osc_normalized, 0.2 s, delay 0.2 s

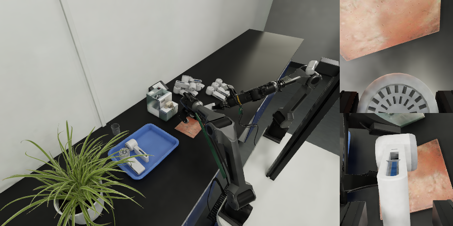R 313 -76 187, 76 22 -61, -5 -91 -40, 39. L 429 -35 111, 12 -56 -82, 95 -17 25, 55. Camera 0 741 842, 48 -60 -64, -78 -62 0

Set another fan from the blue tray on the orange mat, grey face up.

[0.045, 0.012, -0.033, 0.004, -0.004, 0.001, 0.20, 0.000, 0.000, 0.000, 0.000, 0.000, 0.000, 0.71]
